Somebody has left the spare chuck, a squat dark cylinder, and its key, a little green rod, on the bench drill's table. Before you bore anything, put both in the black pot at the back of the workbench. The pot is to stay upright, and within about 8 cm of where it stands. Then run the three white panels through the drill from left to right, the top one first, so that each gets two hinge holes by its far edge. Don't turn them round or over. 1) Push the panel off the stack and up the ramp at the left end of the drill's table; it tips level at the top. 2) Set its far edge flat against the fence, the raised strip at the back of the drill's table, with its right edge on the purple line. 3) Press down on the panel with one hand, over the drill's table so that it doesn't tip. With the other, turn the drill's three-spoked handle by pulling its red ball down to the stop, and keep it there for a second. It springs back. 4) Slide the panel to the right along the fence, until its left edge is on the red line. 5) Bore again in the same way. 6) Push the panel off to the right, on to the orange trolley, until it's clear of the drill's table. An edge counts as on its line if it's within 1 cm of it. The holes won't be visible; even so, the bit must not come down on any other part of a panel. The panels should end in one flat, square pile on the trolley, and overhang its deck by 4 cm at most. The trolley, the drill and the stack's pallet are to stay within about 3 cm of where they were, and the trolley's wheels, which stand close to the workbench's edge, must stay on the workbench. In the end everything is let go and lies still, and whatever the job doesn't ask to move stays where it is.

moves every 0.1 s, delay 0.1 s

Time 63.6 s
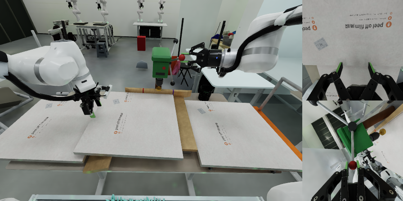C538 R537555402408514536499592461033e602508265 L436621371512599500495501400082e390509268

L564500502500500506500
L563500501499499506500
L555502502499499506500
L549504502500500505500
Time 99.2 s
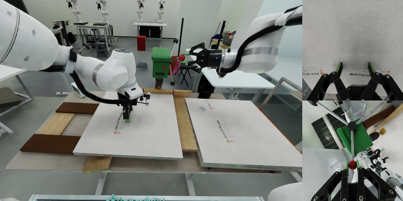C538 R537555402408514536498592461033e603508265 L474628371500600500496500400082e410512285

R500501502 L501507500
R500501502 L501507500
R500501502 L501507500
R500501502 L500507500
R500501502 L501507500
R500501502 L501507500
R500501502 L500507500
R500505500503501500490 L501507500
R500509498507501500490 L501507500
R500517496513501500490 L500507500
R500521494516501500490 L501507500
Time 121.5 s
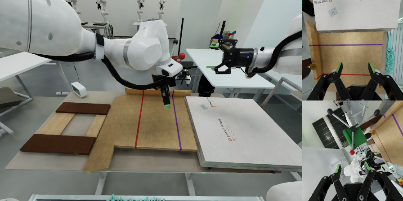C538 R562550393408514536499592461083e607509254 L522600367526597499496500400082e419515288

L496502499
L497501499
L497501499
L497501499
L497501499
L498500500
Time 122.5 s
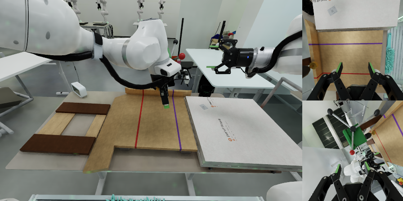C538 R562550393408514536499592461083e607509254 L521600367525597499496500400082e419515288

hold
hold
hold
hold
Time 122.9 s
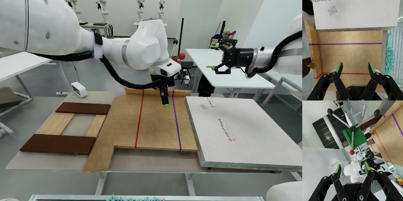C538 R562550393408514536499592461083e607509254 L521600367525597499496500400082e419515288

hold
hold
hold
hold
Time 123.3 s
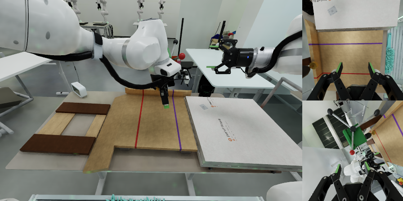C538 R562550393408514536499592461083e607509254 L521600367525597499496500400082e419515288

done
